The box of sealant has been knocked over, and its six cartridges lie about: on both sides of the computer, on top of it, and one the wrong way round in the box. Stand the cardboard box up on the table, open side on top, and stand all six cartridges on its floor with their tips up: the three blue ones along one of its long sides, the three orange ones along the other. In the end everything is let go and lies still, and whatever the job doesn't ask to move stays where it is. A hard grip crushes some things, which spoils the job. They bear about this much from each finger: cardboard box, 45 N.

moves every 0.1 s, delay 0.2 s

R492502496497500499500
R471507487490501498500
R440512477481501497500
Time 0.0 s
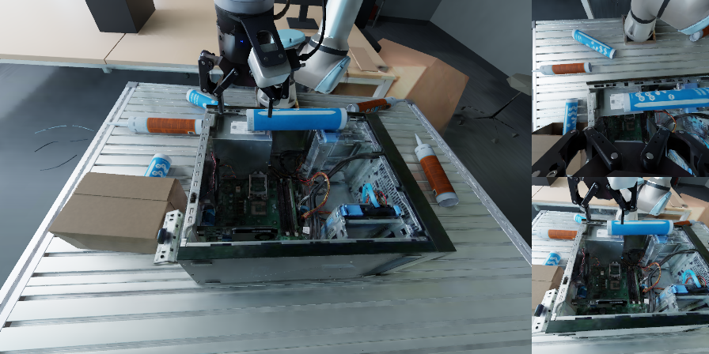C553 R496569335503600506600497497088

R408515472471501498500
R385513474465500502500
R378509483465499506500
R395504492470499508500
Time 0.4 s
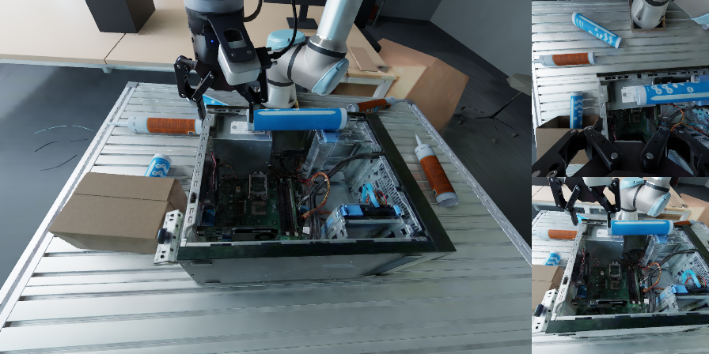C553 R481572330506599489600494497088

R425501498480499507500
R454500501488499505500
R476500501494500503500
R489500501497500501500
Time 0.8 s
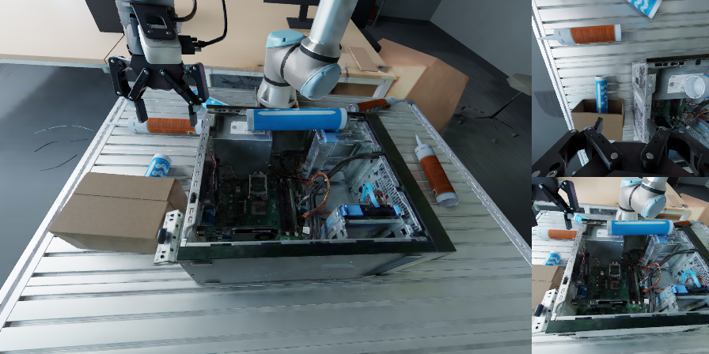C553 R457573328500594466600499498088

R495500500
R498500500
hold
hold
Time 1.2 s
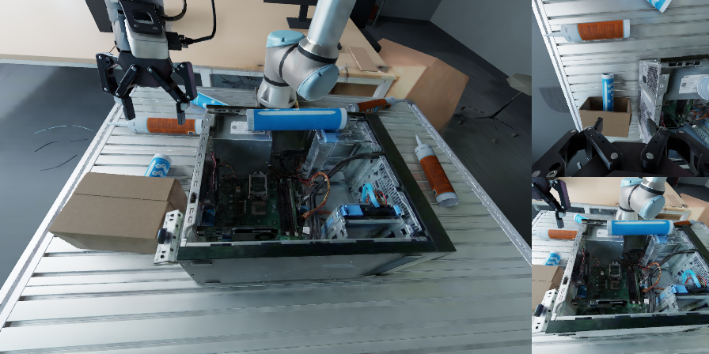C553 R455573328499593464600500498088

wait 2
R495509498
R481532492
R465563487500502500500
R454590484
R452603485500503500500
